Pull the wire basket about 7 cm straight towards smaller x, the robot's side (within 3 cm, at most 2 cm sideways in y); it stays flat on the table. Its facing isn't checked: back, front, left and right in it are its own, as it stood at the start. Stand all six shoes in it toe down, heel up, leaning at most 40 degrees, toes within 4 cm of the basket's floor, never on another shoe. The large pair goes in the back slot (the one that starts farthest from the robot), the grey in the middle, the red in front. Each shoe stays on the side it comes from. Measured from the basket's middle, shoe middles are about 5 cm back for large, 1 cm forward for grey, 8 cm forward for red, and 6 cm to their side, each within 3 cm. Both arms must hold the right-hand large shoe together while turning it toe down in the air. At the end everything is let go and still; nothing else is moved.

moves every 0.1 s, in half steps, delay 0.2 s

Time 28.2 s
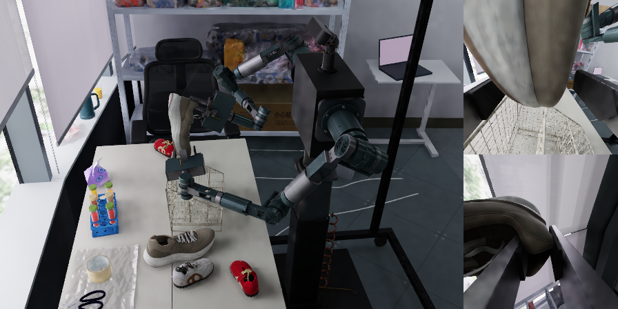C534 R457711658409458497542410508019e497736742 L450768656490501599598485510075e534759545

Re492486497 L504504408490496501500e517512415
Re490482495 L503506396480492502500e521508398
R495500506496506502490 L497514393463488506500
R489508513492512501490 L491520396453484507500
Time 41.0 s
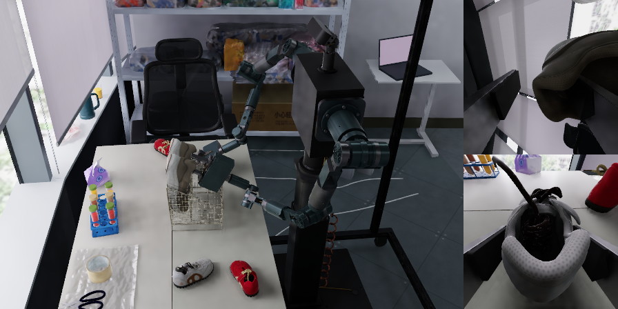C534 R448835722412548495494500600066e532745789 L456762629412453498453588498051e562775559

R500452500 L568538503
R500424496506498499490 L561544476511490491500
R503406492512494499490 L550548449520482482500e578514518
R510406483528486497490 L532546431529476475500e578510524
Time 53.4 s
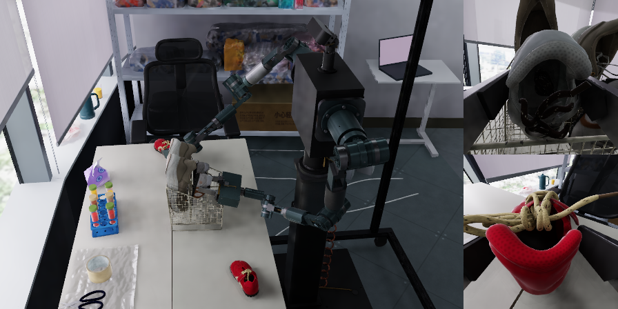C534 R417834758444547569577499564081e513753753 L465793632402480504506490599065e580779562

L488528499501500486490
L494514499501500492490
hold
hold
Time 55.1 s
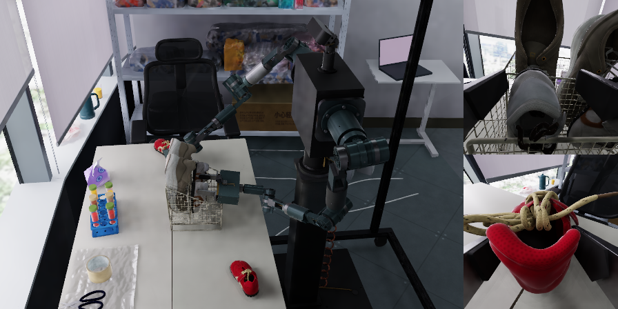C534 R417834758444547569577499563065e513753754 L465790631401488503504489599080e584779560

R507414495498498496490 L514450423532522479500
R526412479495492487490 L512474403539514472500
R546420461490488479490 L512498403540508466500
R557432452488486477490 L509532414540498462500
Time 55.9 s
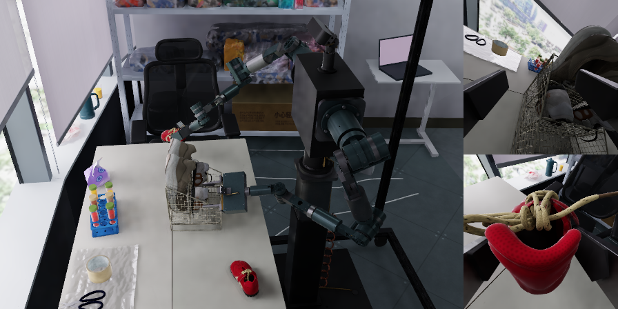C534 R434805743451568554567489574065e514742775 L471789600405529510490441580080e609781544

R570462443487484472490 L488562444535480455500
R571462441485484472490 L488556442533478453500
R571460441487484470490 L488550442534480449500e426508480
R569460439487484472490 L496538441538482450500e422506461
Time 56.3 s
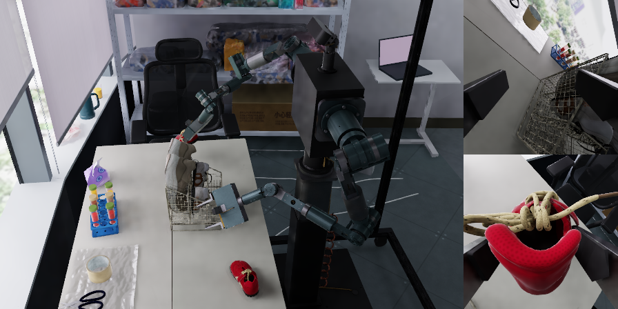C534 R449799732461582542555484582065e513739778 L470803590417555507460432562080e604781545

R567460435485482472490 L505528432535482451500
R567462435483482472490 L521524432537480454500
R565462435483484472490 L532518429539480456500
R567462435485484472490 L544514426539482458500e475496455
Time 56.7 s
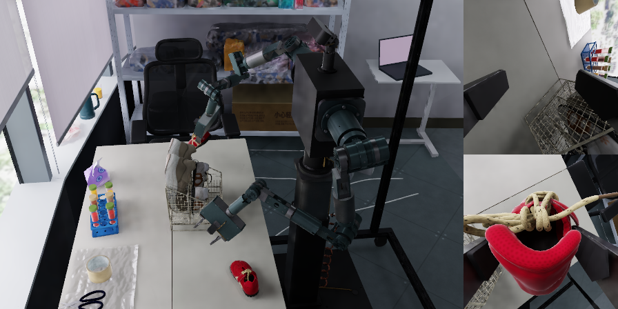C534 R466790717479594527538482591065e510738775 L473814575446582518424443532080e591782540

R568462433485482472490 L550508425538480460500e483496450
R568462433485482472490 L559504420536480464500
R568462433483484472490 L563500422536480468500
R560466424481482474490 L569502419531478469500
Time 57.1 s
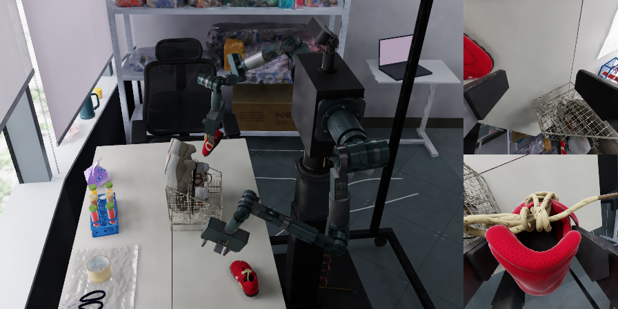C534 R479783705495598516525485596065e508738770 L483816562467588535408462509080e588781534

R551468417478480478490 L573502419529478473500
R528480406476480483490 L577508420527476477500
R509492398473482489490 L583514418522472478500e543498513
R494500405474484495490 L582518426518474484500e546498523
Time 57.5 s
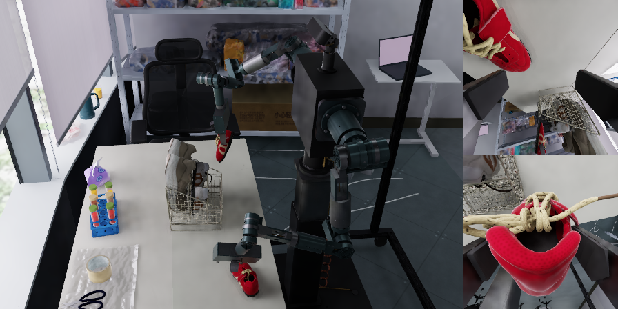C534 R491776688511599502509497600065e505741760 L498816547479583552402483487080e592781531

R485506416476486499490 L577520436515476488500
R486506440482490500490 L559518452511482491500
R492504461488492501490e505516476 L542512468507486493500
R496502481496496500490e506512485 L522506484502494496500
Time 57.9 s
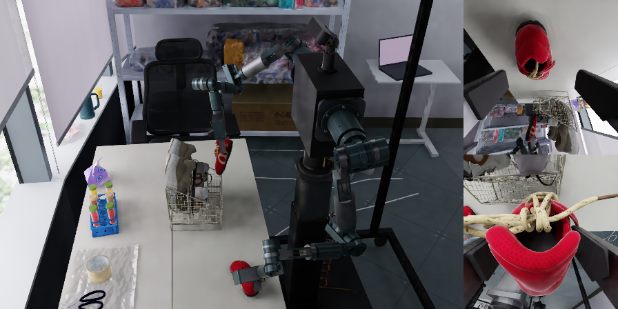C534 R489776670515598486498515599065e504744752 L515820532478578559405497468080e601780533

R501500494 L507502495e499500510
Le493502509
hold
hold
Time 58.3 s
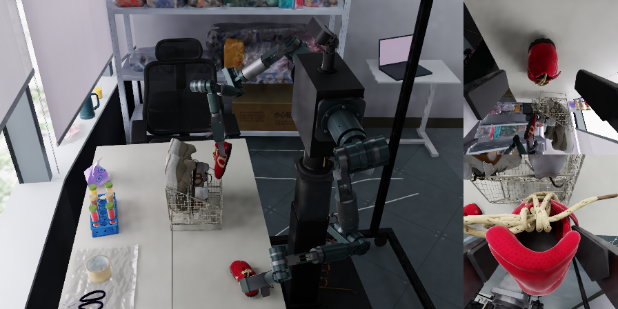C534 R489777666516597483496518598065e505745749 L519821529478577560406500465080e604780533

hold
R498520498 L495516510502496500500
R494542495500502502490 L492532519
R492554495 L491538527502498500500
R490556497 L491540529500498500500
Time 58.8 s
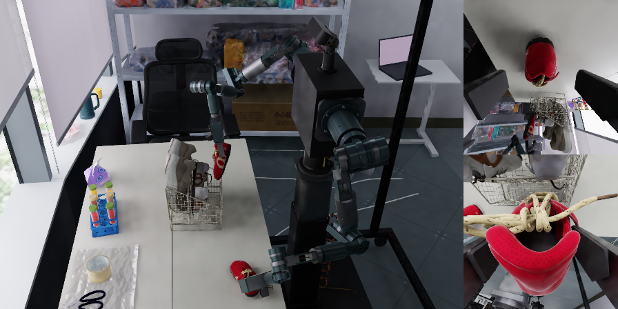C534 R488779665515597482496519598065e505746749 L518823530476577560407500463080e604780535

R488548499 L491538529
R488540501500500498490 L491534529
R486536501 L491530525
R486536501500500496490 L494528521
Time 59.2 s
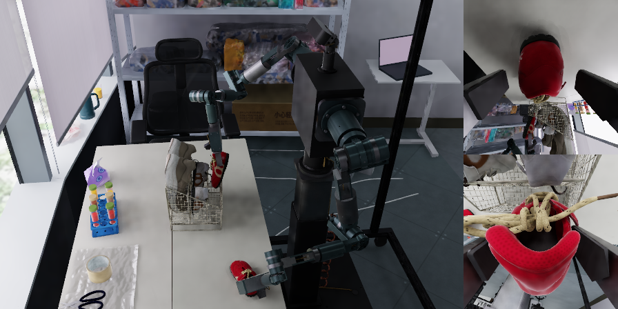C534 R485791665515597482496519598065e508749750 L515832537475577559407500462080e604780540

R488534499 L497516512
R490530499500498498490 L500504504e512498485
R496516500e509512493 Le512498483
R500504500e507510493
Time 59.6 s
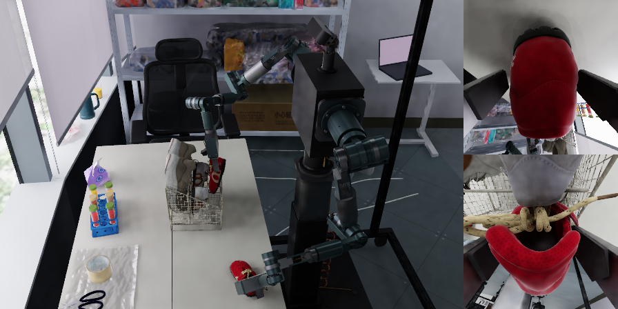C534 R482797665516597482497518598065e509751750 L514835540476577560407500462080e604780541

hold
hold
hold
hold
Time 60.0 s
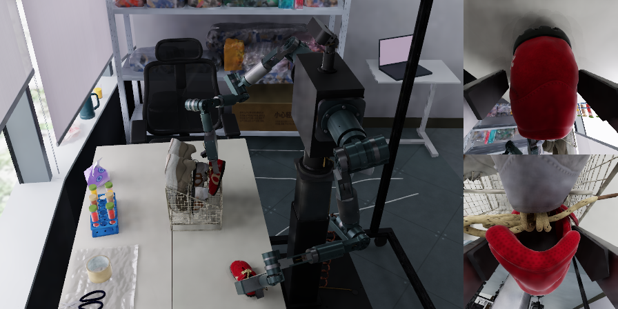C534 R482799665517597483496518598065e510752749 L515836539476577559407500462080e605780539

R500500500500500500516 L500500500500500500460
R500500500500500500516 L500500500500500500460
R500500500500500500511 L500500500500500500460
L500500500500500500460
L500500500500500500460
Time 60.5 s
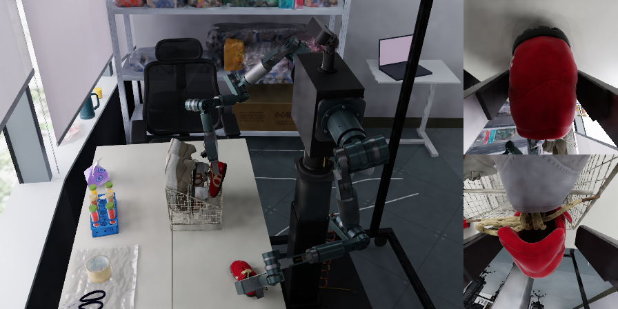C534 R482799665517597483496518598082e510752749 L515836539476577559407500462067e605780539

hold
R497478506
R495454510
R491432513 L500474500
R490420517 L500450500
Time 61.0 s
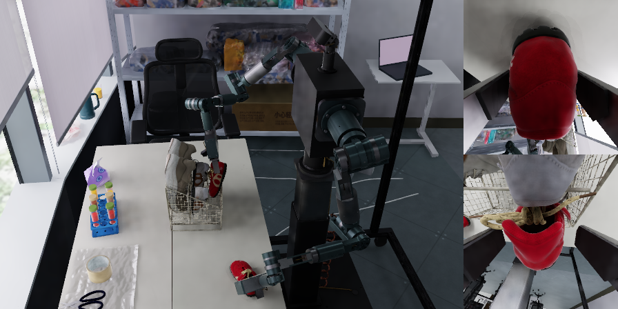C534 R482796665517597483495518598081e509751749 L515836539476577559407500462067e605780539

R503430551505508509500 L491426507500506500490
R517446582512516517500 L484410514500514500490e467504472
R507478603522522520500e516496560 L468418537496532502490e436504461
R491500608526524521500e518496556 L458436554490546501490
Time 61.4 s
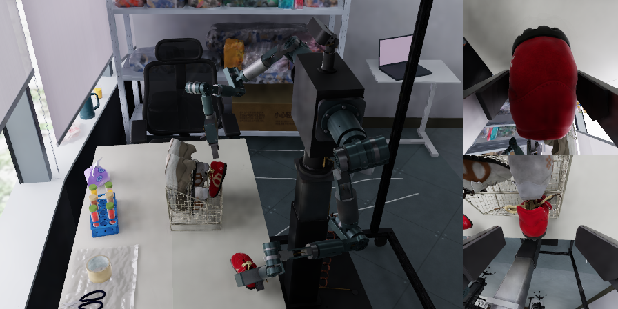C534 R482781673512598485499515599081e506746753 L514824541479577560406501465067e602780538

R479514606526524519500 L454448570485550506490
R469520605528524521500 L458458574479550512490
R462526590526524521500 L463466581476548516490
R460528574524522519500 L465468583476546518490e428494512
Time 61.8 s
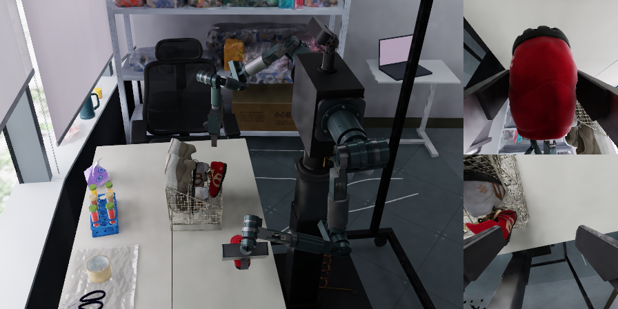C534 R479780695495600503515498599081e509744765 L507811552496582557400498497067e587780531

R468522551519516512500 L471466583474546517490e428490518
R478516534513512507500 L471460585474546519490
R488508517506506505500 L475460584475546524490
R498502504 L475460582477544528490
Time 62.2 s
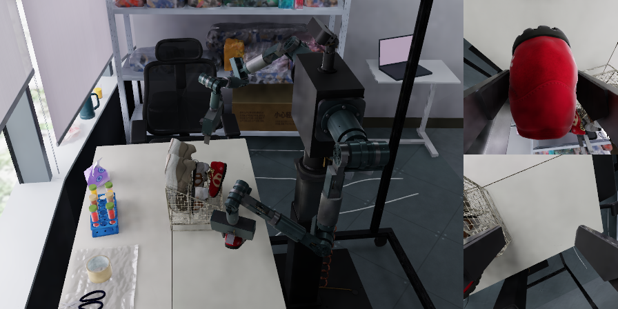C534 R472786710485597521531485594081e511743770 L499803571503592538408488536067e570778532

L479460582477542530490
Re493486505 L481460582477542530490
Re491484507 L481460584479542530490
L481458582480542532490
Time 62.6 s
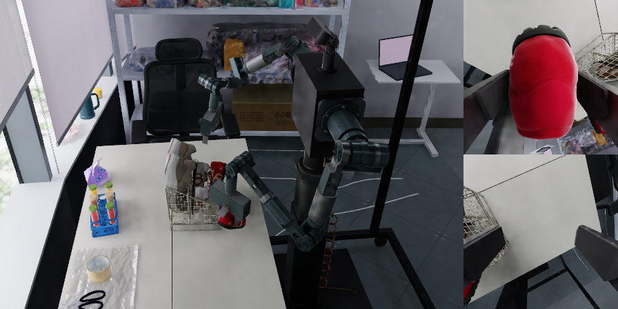C534 R471786711485597521532484594081e511742771 L495797586494597523425480563067e559775534

L481456580482544534490
L482454578482542534490
L482454575484540540490
L478456574487538547490e487492525
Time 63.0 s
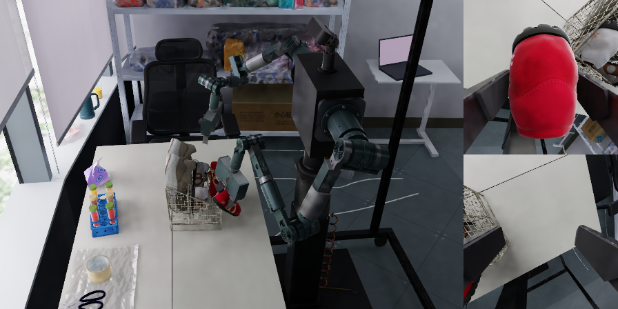C534 R471786711485596521531484594081e510741772 L491788603477596514454476585067e548770539

Re491484505 L479464568488534553490e569538568
Re491482507 L482472571490532555490
L491486563491528549490
L492492553491524547490
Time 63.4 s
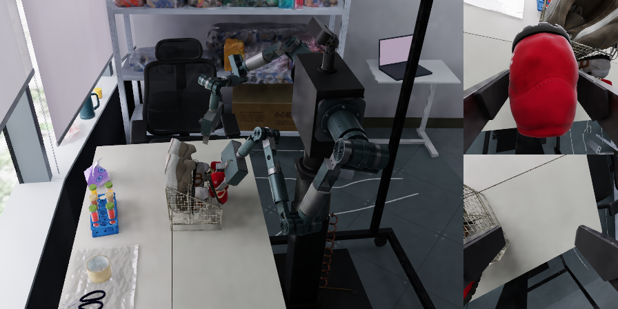C534 R471786711485596521531484594081e510739772 L483777620441579516493475597067e556773549

L496498538494516534490
L499502524496510522490
L499502510497504512490
Re494490503 L502504502
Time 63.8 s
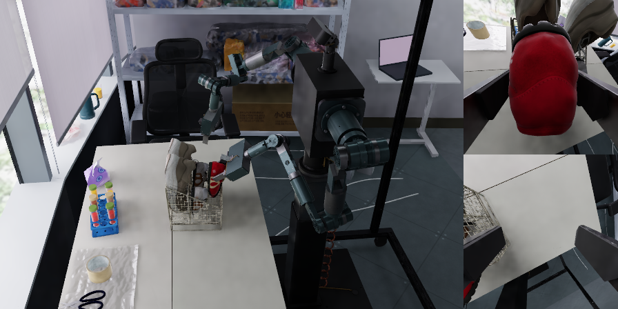C534 R471786711485596521531484594081e509739773 L481775629424561522513481597067e579779558

Re496490504
hold
hold
hold
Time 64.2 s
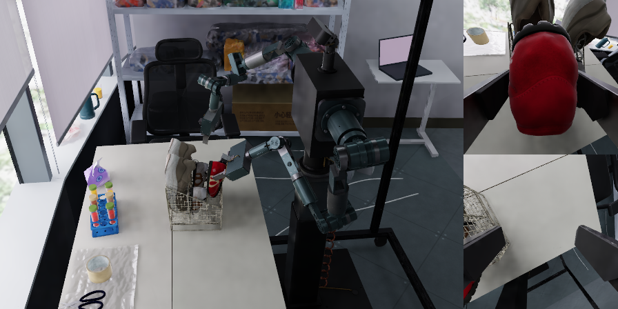C534 R471786711485596521532484594081e509738773 L482776630423561522513482597067e581780558

L500524500500500504490
L502546500499500506490
L502562498497500506490
L502562500497500508490e548506485
